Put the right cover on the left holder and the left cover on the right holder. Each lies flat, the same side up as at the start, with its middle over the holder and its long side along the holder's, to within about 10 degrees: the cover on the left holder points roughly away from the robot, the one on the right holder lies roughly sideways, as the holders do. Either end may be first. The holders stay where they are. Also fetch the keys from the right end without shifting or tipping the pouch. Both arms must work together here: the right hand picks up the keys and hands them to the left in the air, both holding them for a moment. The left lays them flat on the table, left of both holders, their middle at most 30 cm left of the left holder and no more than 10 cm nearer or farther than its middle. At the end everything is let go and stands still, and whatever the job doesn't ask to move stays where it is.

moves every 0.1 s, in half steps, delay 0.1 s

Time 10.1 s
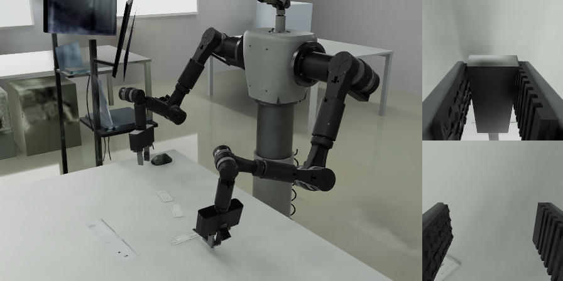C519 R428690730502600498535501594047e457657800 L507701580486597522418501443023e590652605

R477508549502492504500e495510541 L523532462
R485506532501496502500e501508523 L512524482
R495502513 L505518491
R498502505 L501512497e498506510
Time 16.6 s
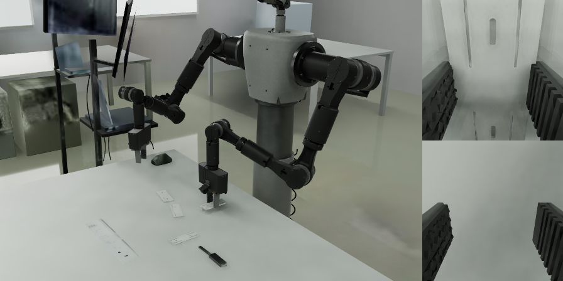C519 R424692739499600500528501596047e455659809 L503706664500600499442501582038e579667643

hold
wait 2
L486490497500488500490
L472482494500474500490
L448480494500448500490
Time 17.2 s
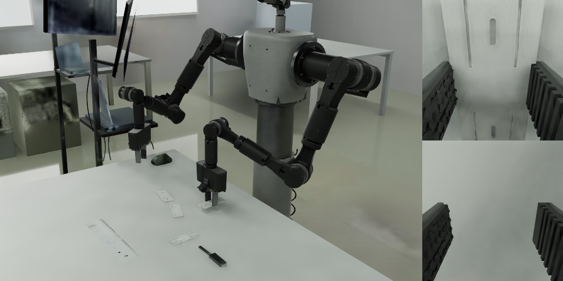C519 R424692739499600500528501596047e455659809 L502705664501600499439501580038e578666644

L432482492500424500490
L426486494503416501490e444466532
L429490495503412501490e446462520
L424498484500412500490
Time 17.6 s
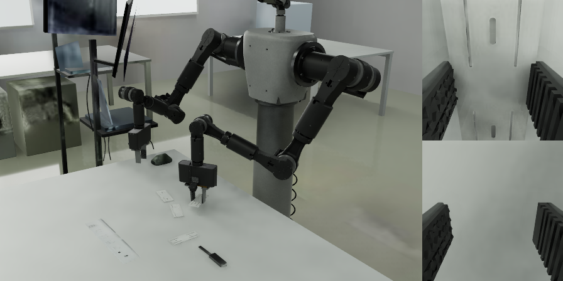C519 R424692739499600500528501596047e455659809 L488702662501600499405501530038e567660653

L417504489501412502490
L430518494502440499490
L440530497502470499490e457456479
L465528493500486500490e475470461
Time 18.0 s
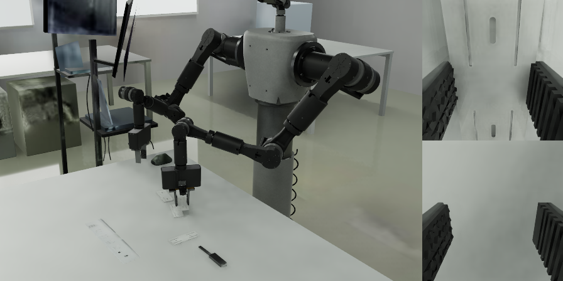C519 R424692739499600500528501596047e455659809 L473705660501600500403501477038e557652658

L486522486
L495516493
L499512498e498492468
L500504500500500500518e498490458
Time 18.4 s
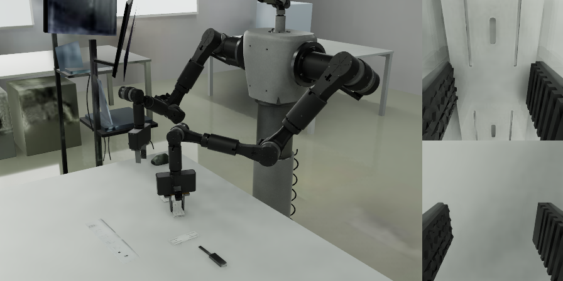C519 R424692739499600500528501596047e455659809 L469710659501600501404501473038e554649653

L502500488497502499518
L499500492498502501513
L499500498
hold
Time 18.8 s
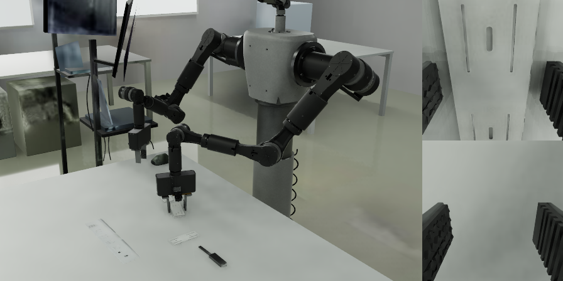C519 R424692739499600500528501596047e455659809 L469710658501600500404501474055e554648648

hold
hold
L497482508
L492464516
L470458558512490504500e473472503
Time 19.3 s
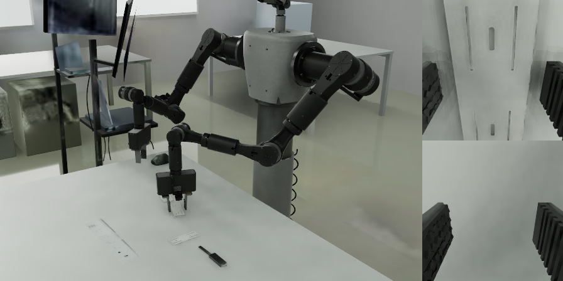C519 R424692739499600500528501596047e455659809 L469708659501600500403501474055e553647648

L451460596523482508500e467466514
L441478609526480511500
L440498620531476511500
L458520596522484506500
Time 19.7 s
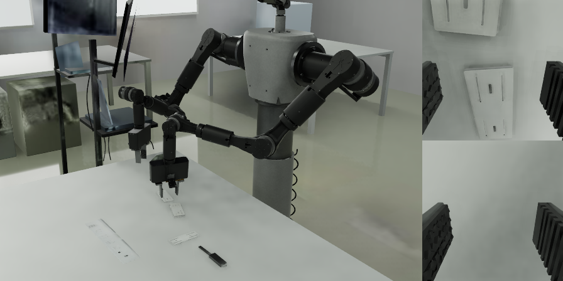C519 R424692739499600500528501596047e455659809 L459702679493598516408500461055e548642652

L472534557508496503500
L486530528
L496520506
L499510503
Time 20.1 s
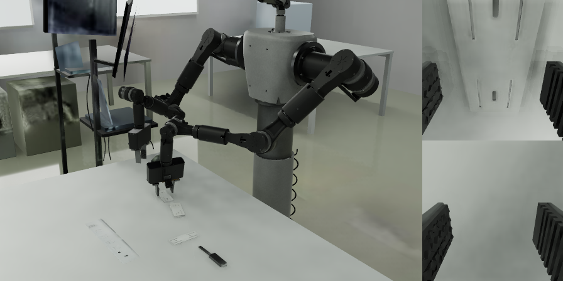C519 R424692739499600500528501596047e455659809 L454708691490597524410502457055e544638653

hold
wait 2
L500502500
L500504500499500503500
hold
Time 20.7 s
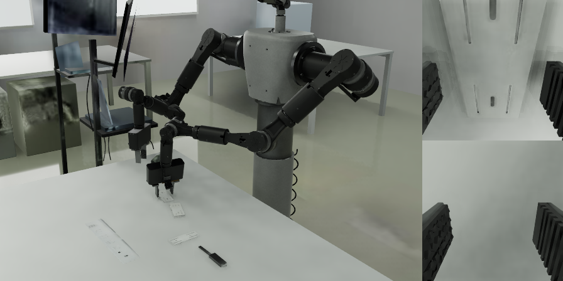C519 R424692739499600500528501596047e455659809 L453709691490597523410501456055e544638652

L500504500
L502506499
L500506500
L500506500e498494490
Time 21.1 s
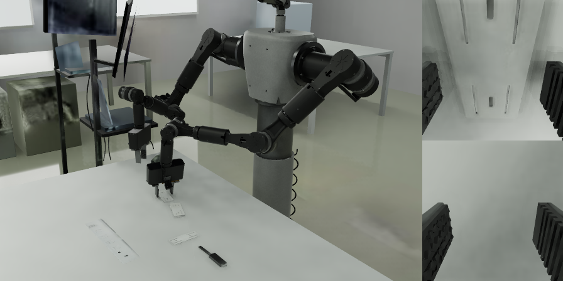C519 R424692739499600500528501596047e455659809 L453709691489597523410500456055e544638652

Le498494490
L500504494
hold
hold
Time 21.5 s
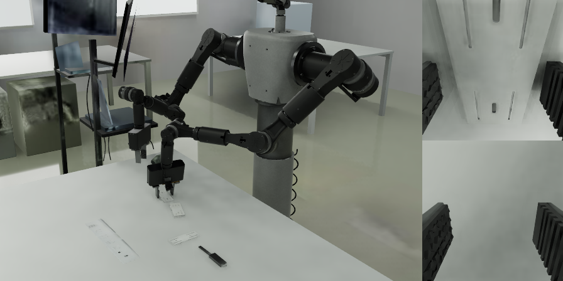C519 R424692739499600500528501596047e455659809 L454710691490597523410501456055e544638651

hold
L501498502
L503498501
hold
L502500499500500500460
L500500500500500500460
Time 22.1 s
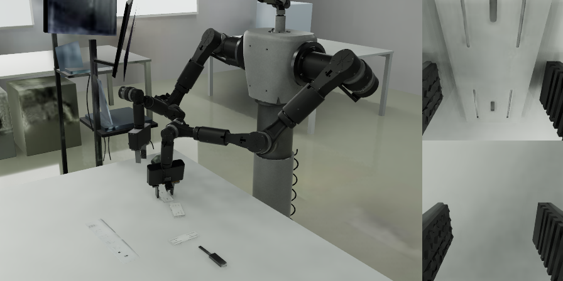C519 R424692739499600500528501596047e455659809 L453710691489597523410500456047e544638651

L500500500500500500461
L500500500500500500463
L500500500500500500463
L500500500500500500463
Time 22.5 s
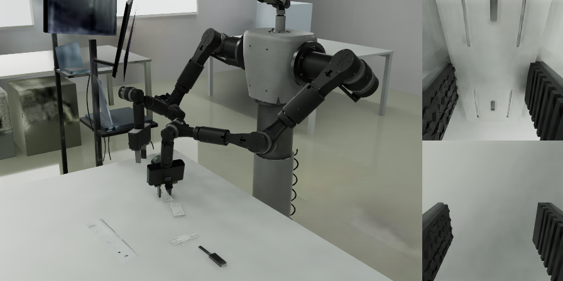C519 R424692739499600500528501596047e455659809 L453710691489597523410500456038e544638651

L500492500
L500486500
L501474493
L505462485
L504476488
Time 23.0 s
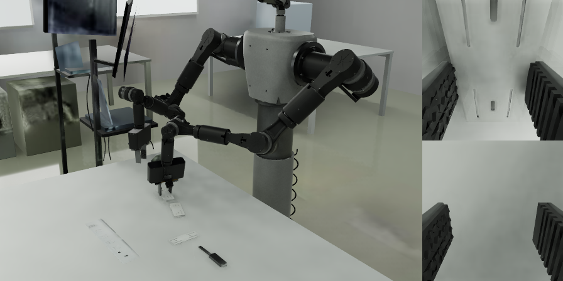C519 R424692739499600500528501596047e455659809 L454708690490597523410500457038e545638650

L500494494
hold
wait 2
L506494482500506500490
L511488465500514500490
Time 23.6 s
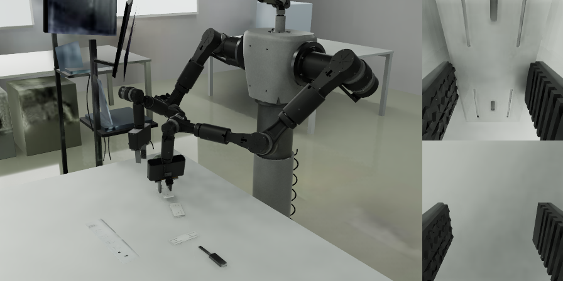C519 R424692739499600500528501596047e455659809 L455704688489597523409500457038e545637647

L523484425500536500490
L536484394500554500490
L538488374498566501490
L540492366498580501490
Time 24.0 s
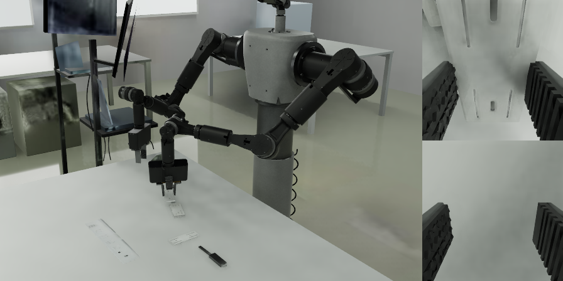C519 R424692739499600500528501596047e455659809 L461701673498596526400500490038e546635636

L541494364497584499490
L541494364497584499490
L540498366499580498490e495462467
L542502366497572499490e501472471
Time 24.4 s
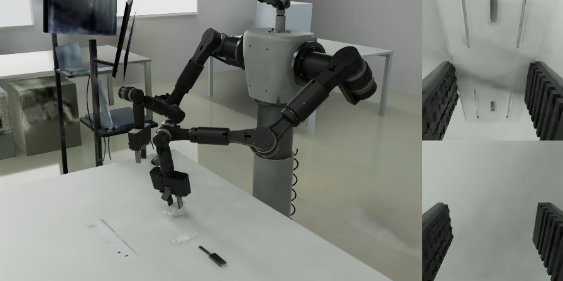C519 R424692739499600500528501596047e455659809 L470700646514596522416500554037e546625624

L540508377500554500490
L542516372500538500490
L533522397497516499490
L527528424
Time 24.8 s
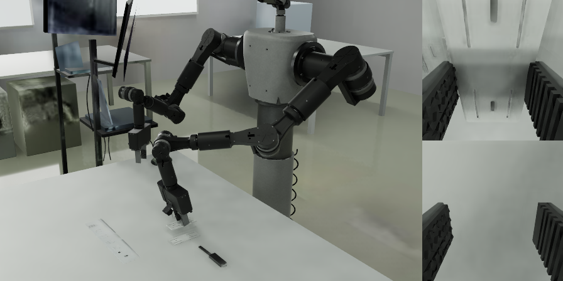C519 R424692739499600500528501596047e455659809 L479703620522596515441500581037e548621617

L516526456e507508497
L508522477
L504516494
L502510499
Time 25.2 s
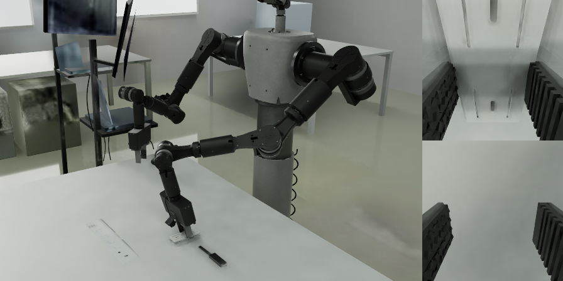C519 R424692739499600500528501596047e455659809 L482707611522597514441501581037e549622615

L500504500500500500519
L498500501500500500519
L498500501500500500514
hold
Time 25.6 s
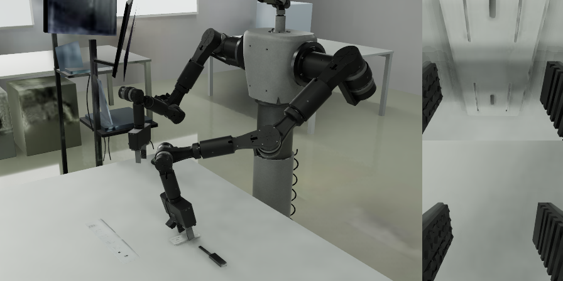C519 R424692739499600500528501596047e455659809 L482708611522596515441501581056e549622615

hold
hold
L500484500
L500470500
L493442494494500511500
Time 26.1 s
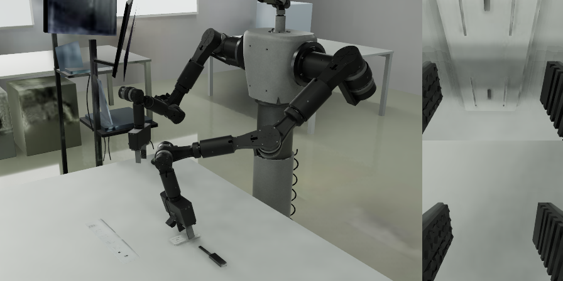C519 R424692739499600500528501596047e455659809 L482707612522596515441501581056e550622614

L487418490487500521500
L490420480484502524500
L485422480481502527500
L489444485486500519500e527518482
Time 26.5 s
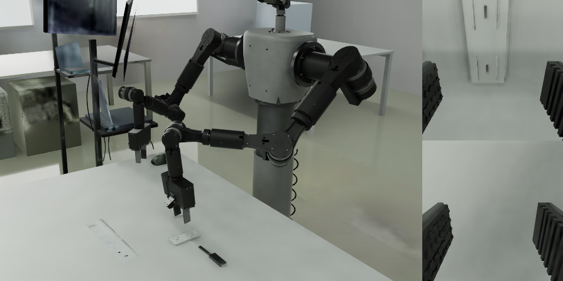C519 R424692739499600500528501596047e455659809 L478690610507600505441500581056e558624606

L494466490493500509500e511514500
L496486500
L498496501
hold
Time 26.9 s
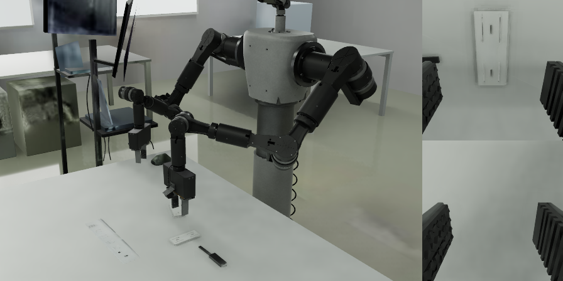C519 R424692739499600500528501596047e455659809 L477683608500600500441500581056e561626604

hold
hold
hold
hold
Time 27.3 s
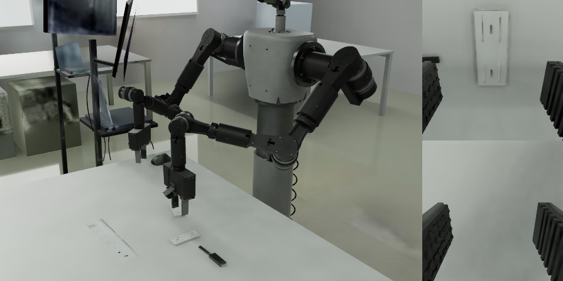C519 R424692739499600500528501596047e455659809 L477683608500600500441500581056e561626604

hold
hold
hold
hold
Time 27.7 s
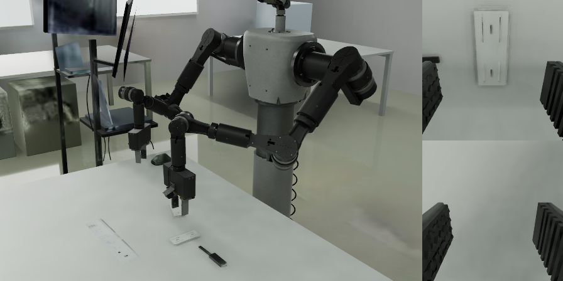C519 R424692739499600500528501596047e455659809 L477683608500600500441500581056e561626604

hold
hold
hold
hold
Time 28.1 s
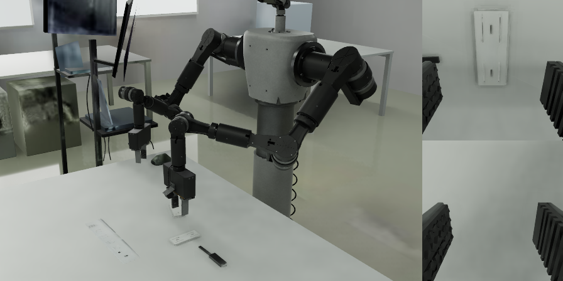C519 R424692739499600500528501596047e455659809 L477683608500600500441500581056e561626604

done
